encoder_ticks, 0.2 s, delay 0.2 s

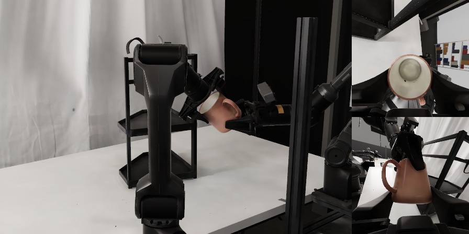R joints 30 63 -10 -38 -56 11, 201 -65 223, 54 84 -2, 83 -52 23, 82. L joints -41 80 -66 -46 48 -10, 218 -28 254, 11 -76 -64, -17 -65 74, 83. Camera -683 754 520, 79 -57 -24, -59 -81 0
2390,2766,1930,1613,1416,2175,82,1586,2953,1302,1525,2590,1939,83

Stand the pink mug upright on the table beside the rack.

2387,2762,1919,1597,1408,2183,66,1585,2946,1299,1525,2587,1944,65
